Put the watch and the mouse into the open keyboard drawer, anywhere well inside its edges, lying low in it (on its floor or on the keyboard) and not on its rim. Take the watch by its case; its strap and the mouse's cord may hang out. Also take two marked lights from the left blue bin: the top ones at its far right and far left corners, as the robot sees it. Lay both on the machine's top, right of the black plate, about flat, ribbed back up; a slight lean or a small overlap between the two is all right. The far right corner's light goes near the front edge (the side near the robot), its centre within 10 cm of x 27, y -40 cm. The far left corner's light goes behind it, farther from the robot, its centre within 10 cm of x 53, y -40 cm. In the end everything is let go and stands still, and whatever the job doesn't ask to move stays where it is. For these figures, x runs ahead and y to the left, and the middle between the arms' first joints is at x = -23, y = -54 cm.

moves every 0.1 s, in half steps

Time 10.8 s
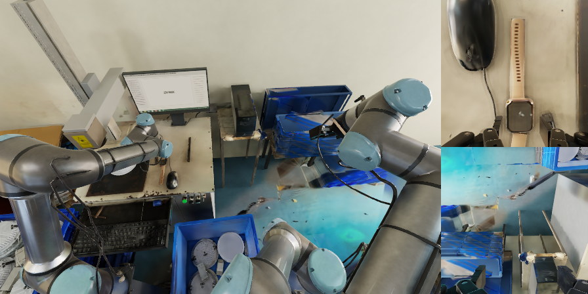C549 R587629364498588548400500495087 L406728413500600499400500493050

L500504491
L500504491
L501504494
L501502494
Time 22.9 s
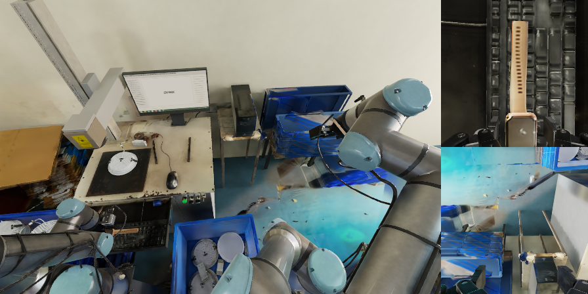C549 R587629364498588548400500495087 L357746316500600500509500400058

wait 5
L500488500
L500476500
L502466501
L502458501
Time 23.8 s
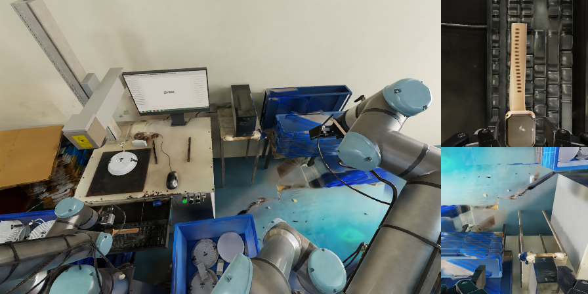C549 R587629364498588548400500495087 L357744316500600500509500400058

L502454501500500500522
L500452500500500500522
L500450500500500500522
L499450502500500500522
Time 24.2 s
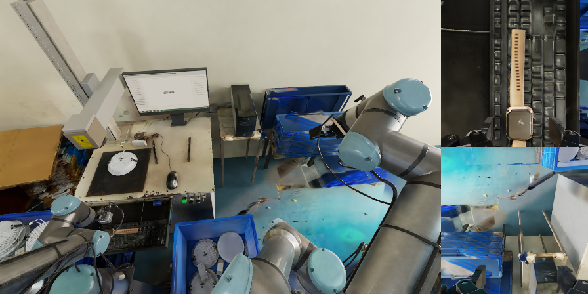C549 R587629364498588548400500495087 L357738316500600500509500400076

L499450502500500500508
L499450502
L500450500
L500452500
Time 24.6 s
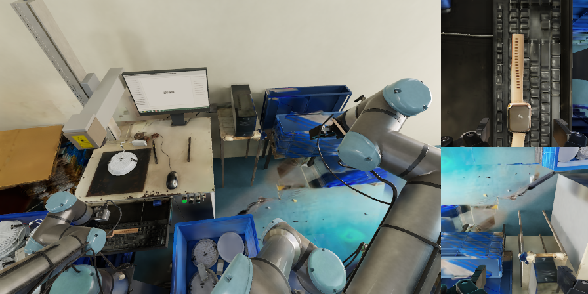C549 R587629364498588548400500495087 L357732316500600500509500400079

L500464500
L500476500
L500488500
L500494500
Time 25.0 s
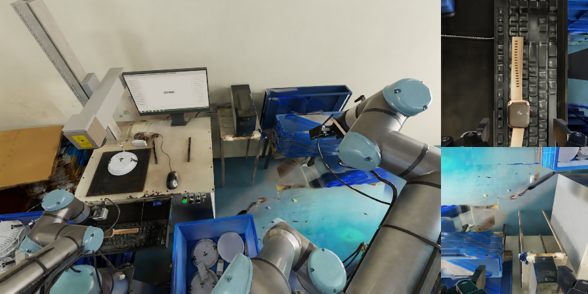C549 R587629364498588548400500495087 L357729316500600500509500400079

hold
hold
hold
hold
hold
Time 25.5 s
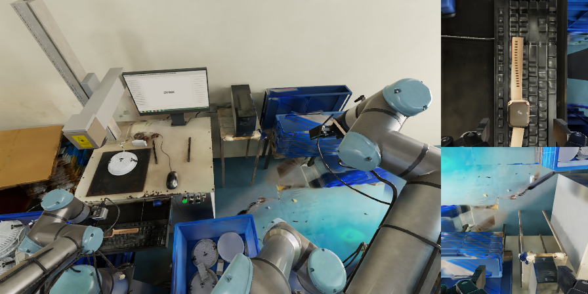C549 R587629364498588548400500495087 L357728316500600500509500400079

L502500508500504500500
L512492527500514500500
L527480558500532500500
L549466598500552500500
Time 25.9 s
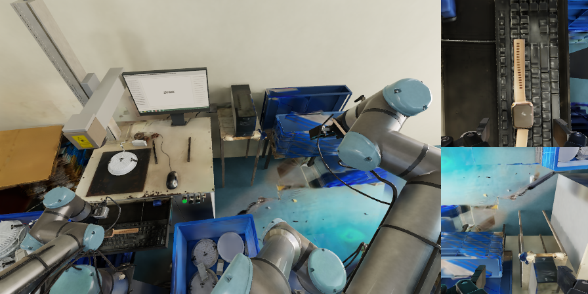C549 R587629364498588548400500495087 L359728319500600500504500400079

L571456636500572500500
L598450669500590500500
L626450694500604500500
L655454710500616500500
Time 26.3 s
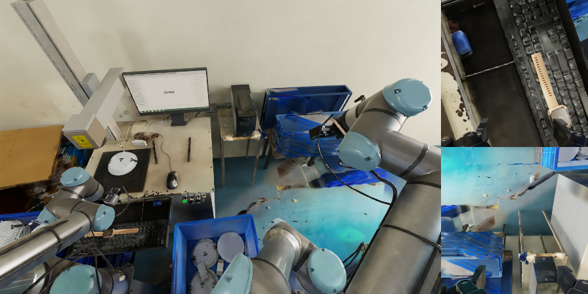C549 R587629364498588548400500495087 L369722338500600500470500405079

L629466663500592500500
L649474665500596500500
L667484661500600500500
L691492666500608500500
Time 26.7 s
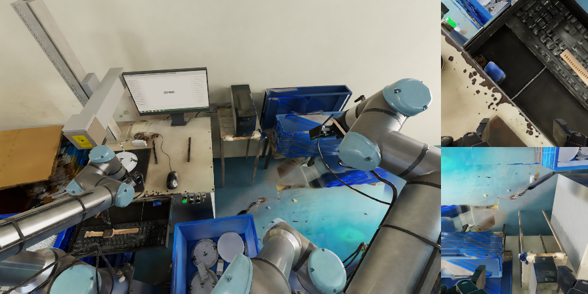C549 R587629364498588548400500495087 L387718359500600500433500425079

L656496630500586500500
L666504622500586500500
L665510610500582500500
L667514600500580500500
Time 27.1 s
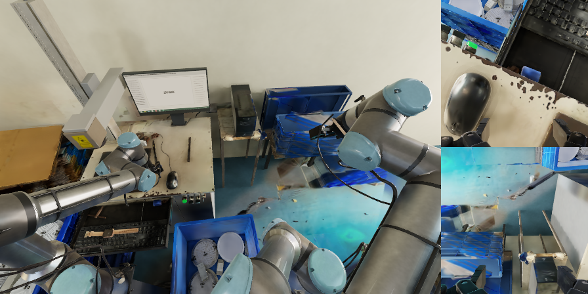C549 R587629364498588548400500495087 L407719375500600501411500455079

L654516586500572500500
L621516563500556500500
L581512540500536500500
L547506522498522499500
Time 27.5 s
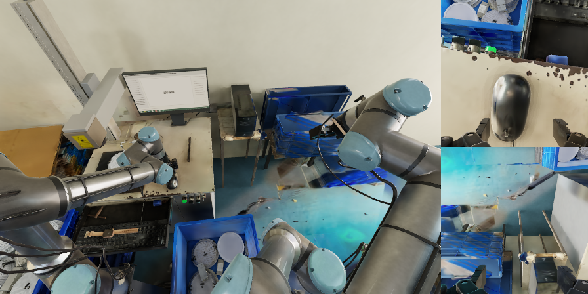C549 R587629364498588548400500495087 L422720384500600501402500478079

L526504510498510499500
L513500505
L506500501
hold
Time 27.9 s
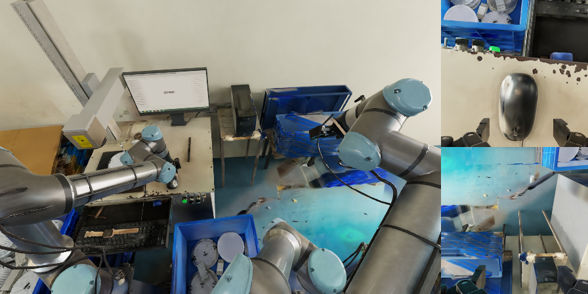C549 R587629364498588548400500495087 L424721385501600500402501481079

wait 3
L500508491502502501500
L502518485502506501500
L504528477502508501500
L504532472500508500500
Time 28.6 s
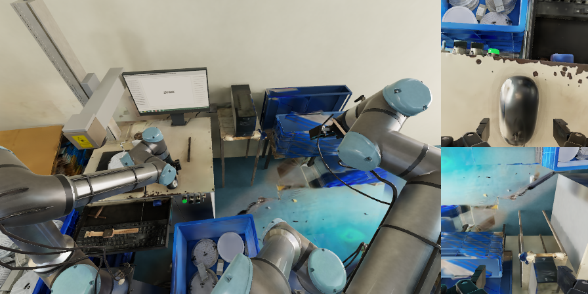C549 R587629364498588548400500495087 L425722383500600500401500483079

L504530477500508500500
L503534479
L501538482
L502542485
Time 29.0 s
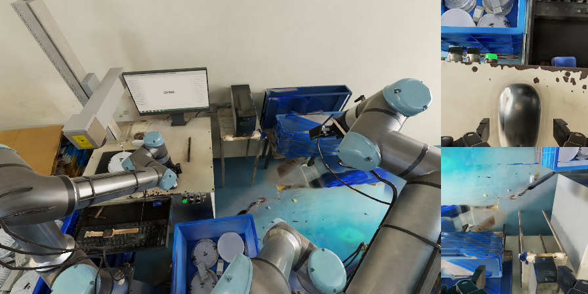C549 R587629364498588548400500495087 L426726381500600500401500486079

L501546487
L500542488
L499536493
L498528495
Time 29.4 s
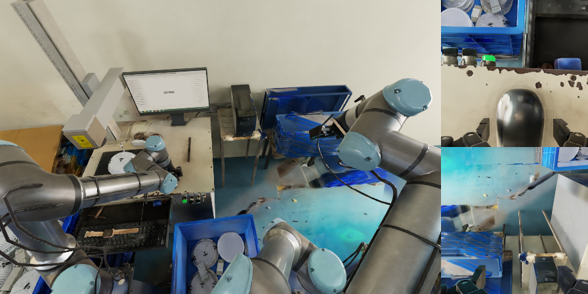C549 R587629364498588548400500495087 L426731379500600500401500487079

L499522497
L499514497
L498510499
L498504499500498500460
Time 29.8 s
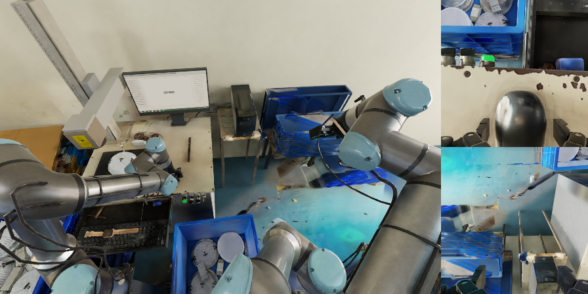C549 R587629364498588548400500495087 L426733379500600500401500487079

L498502499500498500460
L498500499500498500460
hold
L498488499500498500460
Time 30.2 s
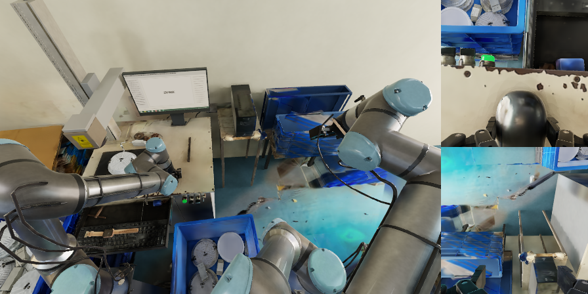C549 R587629364498588548400500495087 L426733379500600500401500486063

L498476499500500500460
L498464499500500500460
L500456500500500500460
L501450503
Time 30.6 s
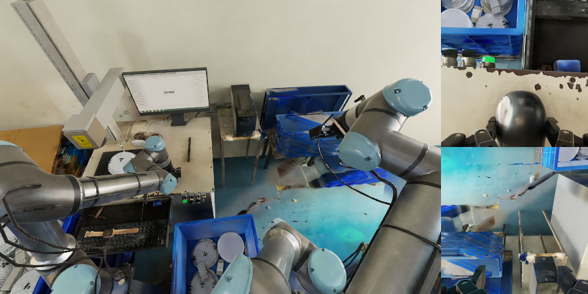C549 R587629364498588548400500495087 L425730379500600500401500486063

L501448503
L501448503
L501450503
L501462503
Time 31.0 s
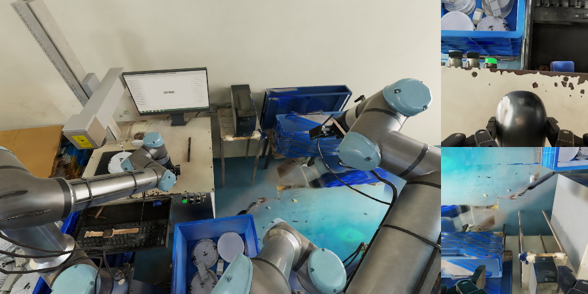C549 R587629364498588548400500495087 L426724379500600500401500486063

L502474501
L500484500
L500490500
L499494502
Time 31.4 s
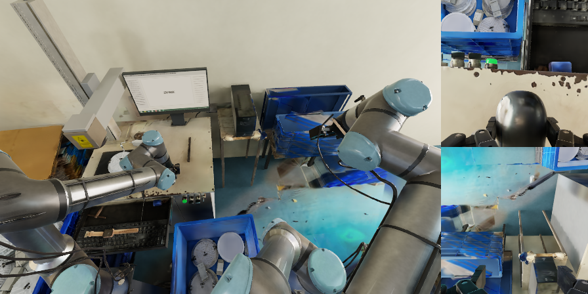C549 R587629364498588548400500495087 L426722379500600500401500486063

L501496503
L501496503
hold
hold
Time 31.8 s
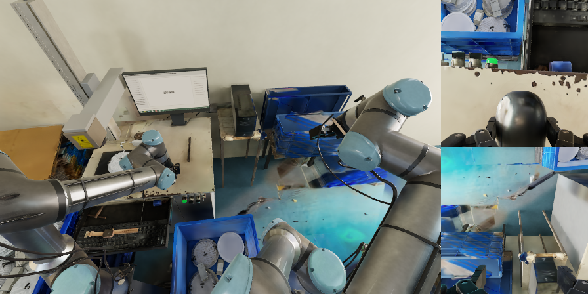C549 R587629364498588548400500495087 L426722379500600500401500486063

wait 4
L500502488
L498502458
L495504415
L491508364500502500490
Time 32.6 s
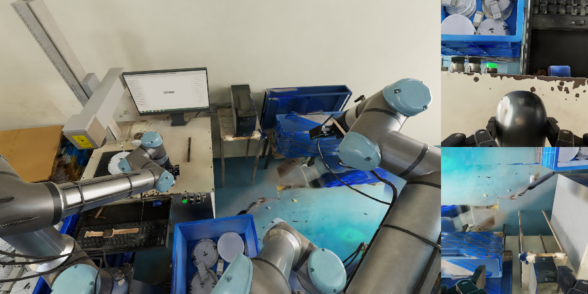C549 R587629364498588548400500495087 L425722375500600500401500486063

L477514320
L461526286500504500490
L442538266500506500490
L425552261
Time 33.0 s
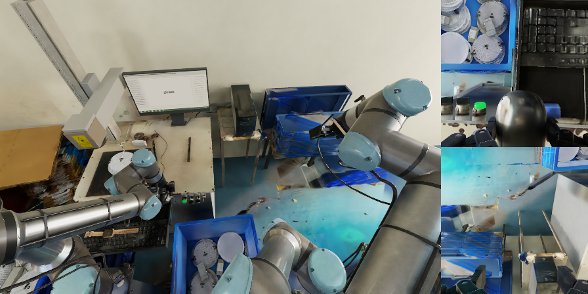C549 R587629364498588548400500495087 L422724351500600500401500488063

L412562272
L407568297500504500490
L412566332
L429554376
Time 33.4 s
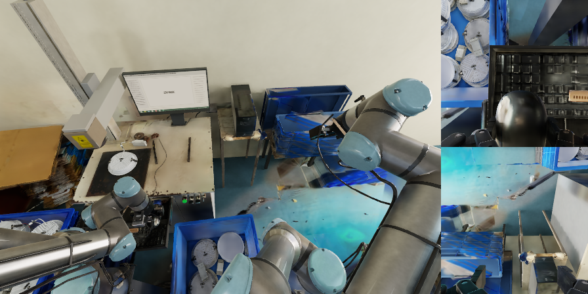C549 R587629364498588548400500495087 L412731326501600500401501490063

L451538420
L471524454
L483514477
L492508489
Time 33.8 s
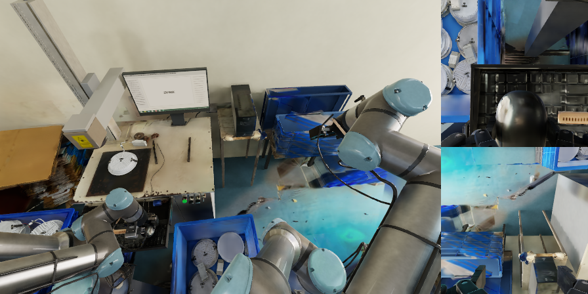C549 R587629364498588548400500495087 L407734319501600500400501490063

L496504495
L497502496
hold
hold
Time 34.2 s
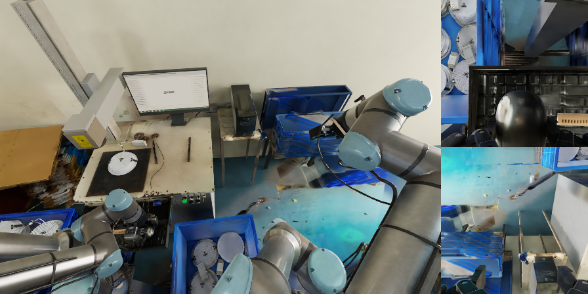C549 R587629364498588548400500495087 L407735318500600500400500490063

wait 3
L500512500
L502524501
L502536501
L502544501
L500548500
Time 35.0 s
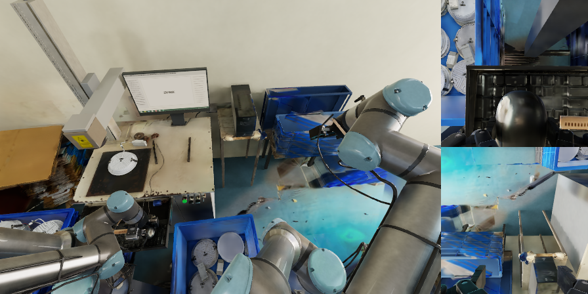C549 R587629364498588548400500495087 L407738318500600500401500490063

L500540500
L500534500
L500528500
L500522500
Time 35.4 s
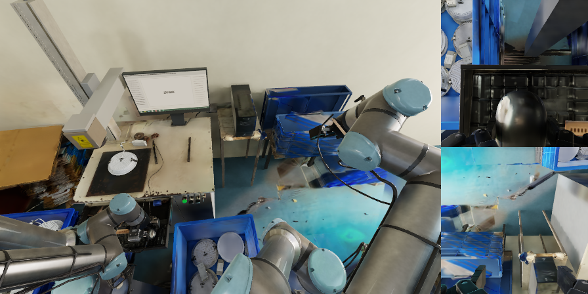C549 R587629364498588548400500495087 L407743318500600500401500490063

L500518500
L500512500500502500518
L500508500500502500518
L500504500500502500518
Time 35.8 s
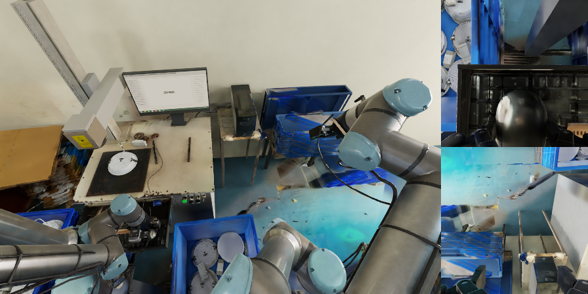C549 R587629364498588548400500495087 L407745318500600500400500490063

L499502502500502500518
L499502502500502500517
hold
hold
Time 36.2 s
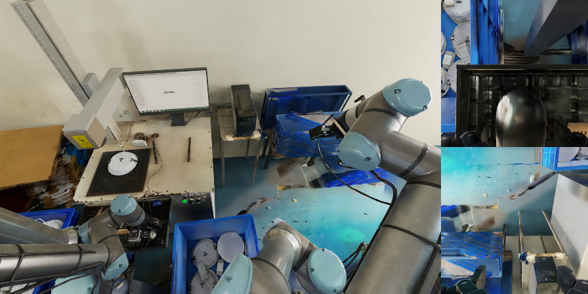C549 R587629364498588548400500495087 L407745318500600500400500491080

hold
hold
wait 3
L503486499
L503476499
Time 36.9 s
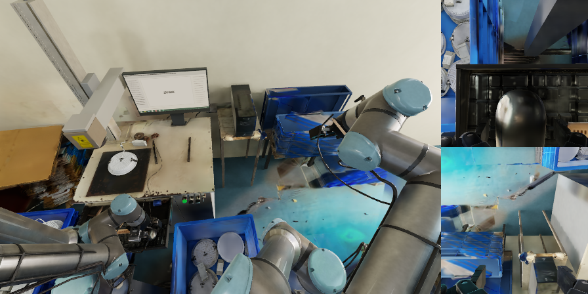C549 R587629364498588548400500495087 L407745318500600500400500491080

L501464498
L500456500
L500454500
L500452500
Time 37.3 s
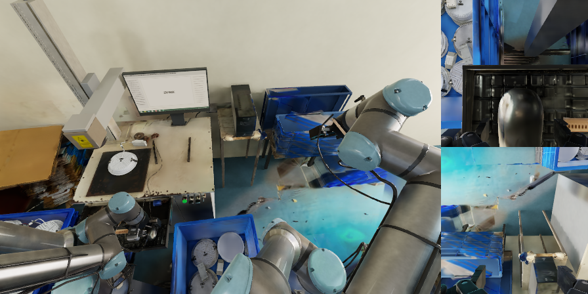C549 R587629364498588548400500495087 L407740318500600500400500491080

L500458500
L500458500500498500461
L498458499500498500461
L498454499500498500461
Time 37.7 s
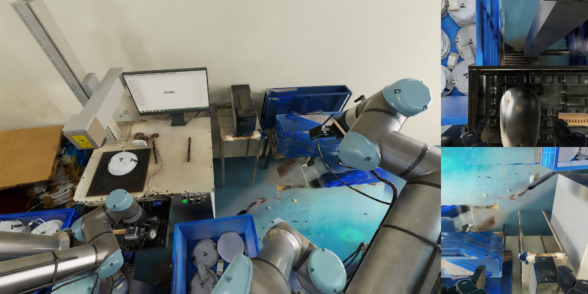C549 R587629364498588548400500495087 L407735318500600500400500491074

L498452499
L500454500500500500474
L500466500500500500489
L500478500
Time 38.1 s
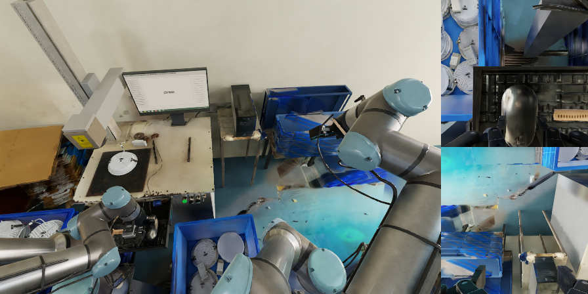C549 R587629364498588548400500495087 L407729318500600500400500491041

L500488500
L500494500
hold
hold
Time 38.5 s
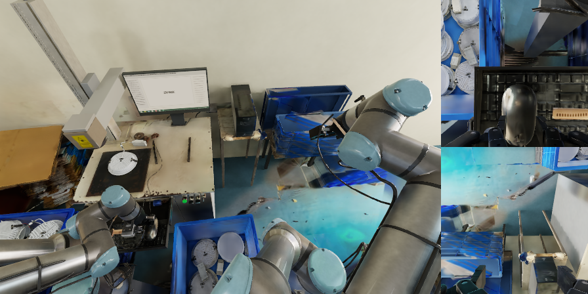C549 R587629364498588548400500495087 L407728318500600500400500491040

hold
hold
hold
hold
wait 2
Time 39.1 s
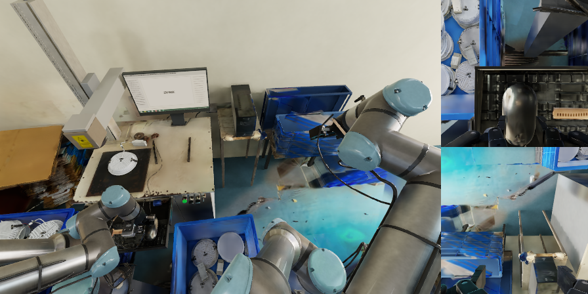C549 R587629364498588548400500495087 L407728318501600500400501491040

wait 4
L497500501
L492496510500494500500
L486492522500488500500
L475488537500480500500
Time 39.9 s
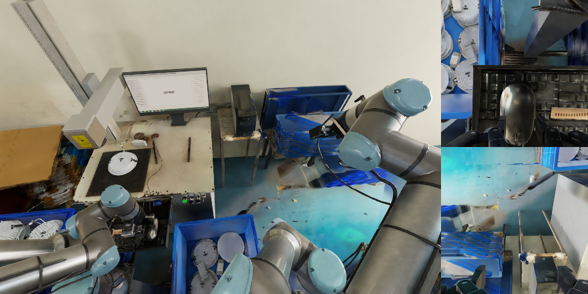C549 R587629364498588548400500495087 L406728319500600500401500489040

L463482555500470500500
L447478571500462500500
L429474586500454500500
L408472600500446500500
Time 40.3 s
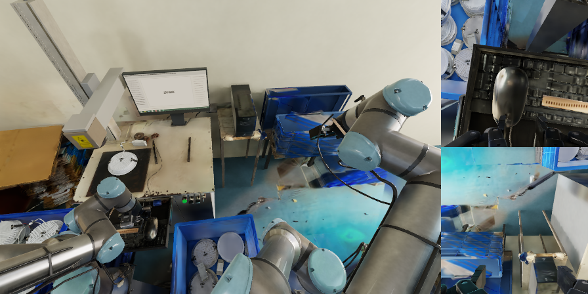C549 R587629364498588548400500495087 L400726327500600500403500474040

L384472609500440500500
L357474613500434500500
L329478613502428501500
L298482608502424501500
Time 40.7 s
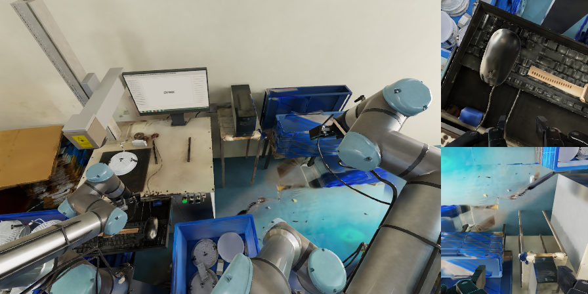C549 R587629364498588548400500495087 L384723340500600500414500450040

L267486597502420501500
L313492570500438500500
L293496556500436500500
L271500537500436500500
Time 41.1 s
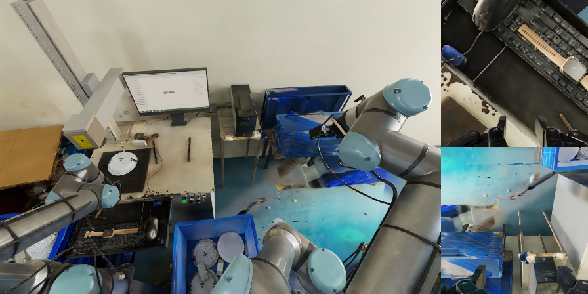C549 R587629364498588548400500495087 L359722350500600500432500427040

L235504520500428500500
L283506507500442500500
L262510487500440500500
L247516460500438500500
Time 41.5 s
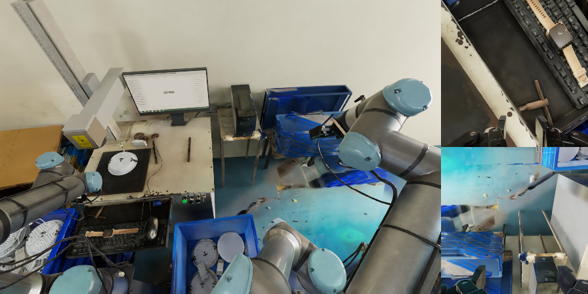C549 R587629364498588548400500495087 L331722351500600499454500411040

L298512463502450501500
L278518438502446501500
L267522414502444501500
L314518426500456500500
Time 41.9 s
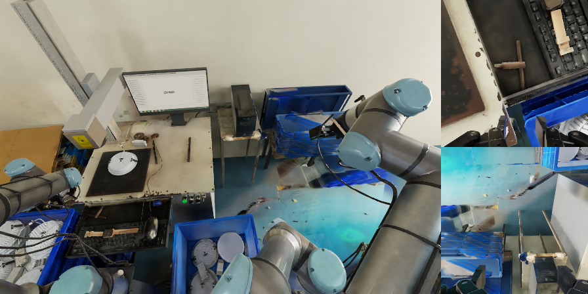C549 R587629364498588548400500495087 L304724345500600500475500403040

L302522404500452500500
L299526384500450500500
L293530362500448500500
L299532347500448500500
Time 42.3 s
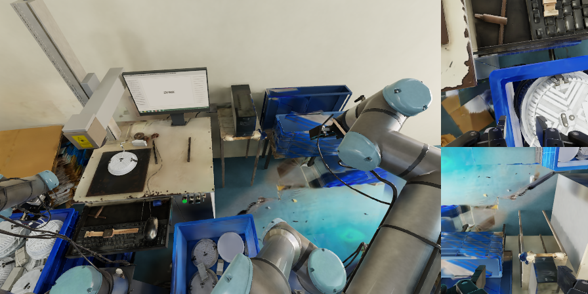C549 R587629364498588548400500495087 L280727332500600500495500400040

L318530346500452500500
L347528355500458500500
L378524377500466500500
L414518408502476501500
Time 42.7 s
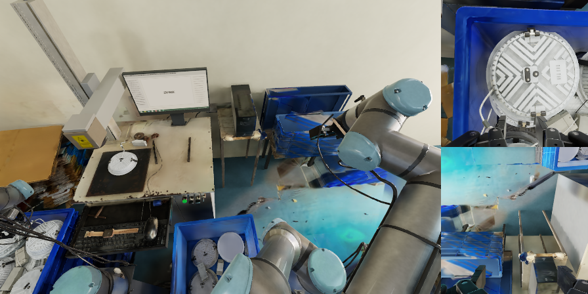C549 R587629364498588548400500495087 L261731314500600500513500401040

L446512440502484501500
L468506466502492501500
L484502484
L492500493
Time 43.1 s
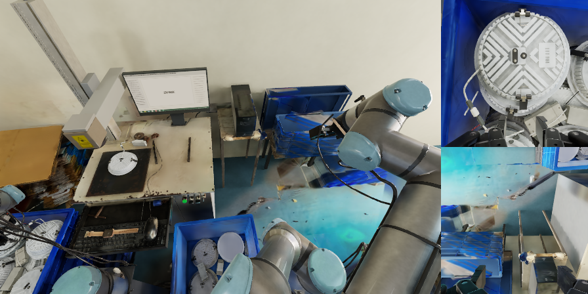C549 R587629364498588548400500495087 L256732309500600500518500402040

L495500497
hold
hold
hold
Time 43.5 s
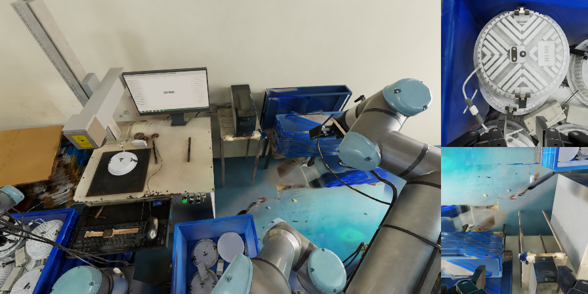C549 R587629364498588548400500495087 L255732308500600500518500402040

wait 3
L505512498500498500490
L509522496500498500490
L514532492498498499490
L517540491
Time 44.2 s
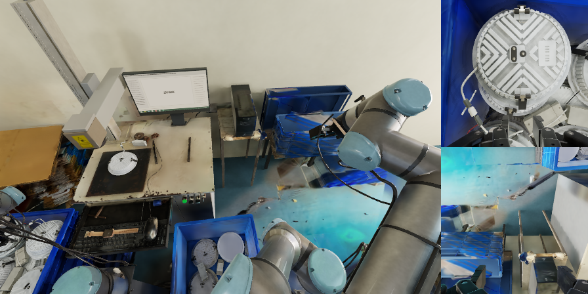C549 R587629364498588548400500495087 L256734308500600500519500402031

L514544492
L510546494
L507548495
L505550498
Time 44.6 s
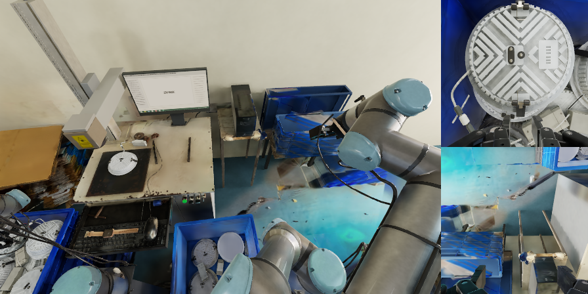C549 R587629364498588548400500495087 L257739307500600500519500402030

L504542497
L505536498
L505530498
L507522499
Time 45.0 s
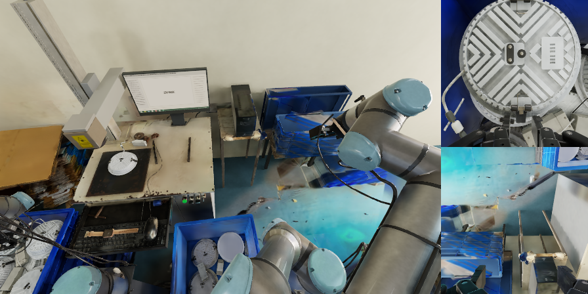C549 R587629364498588548400500495087 L257743307500600500519500402030

L507518499
L507512499
L504508500
L504504500500498500470
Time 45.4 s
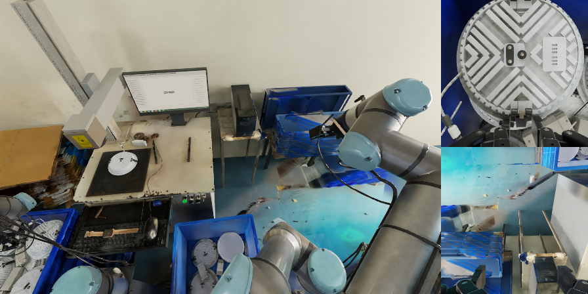C549 R587629364498588548400500495087 L258745307500600500519500402030

L503502499500498500470
L503500499500498500470
hold
L503488499500498500483
